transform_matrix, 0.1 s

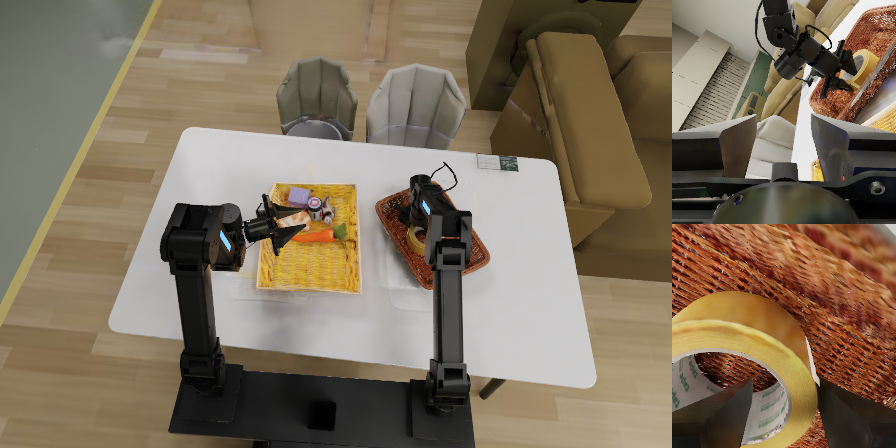R 522 -244 38, 13 -9 -99, 51 86 -1, 45. L 398 99 275, 41 -91 -9, -49 -14 -86, 45. Camera -128 -25 1186, 49 3 -87, 7 -100 1
right matrix: -0.852 0.508 0.129 0.522 0.499 0.861 -0.092 -0.244 -0.158 -0.014 -0.987 0.038; gripper: 0.045
left matrix: -0.771 -0.488 0.410 0.398 -0.396 -0.138 -0.908 0.099 0.500 -0.862 -0.087 0.275; gripper: 0.045

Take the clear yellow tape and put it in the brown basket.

right matrix: -0.852 0.507 0.133 0.523 0.498 0.862 -0.096 -0.245 -0.163 -0.016 -0.986 0.072
left matrix: -0.771 -0.488 0.410 0.398 -0.395 -0.138 -0.908 0.099 0.500 -0.862 -0.086 0.275
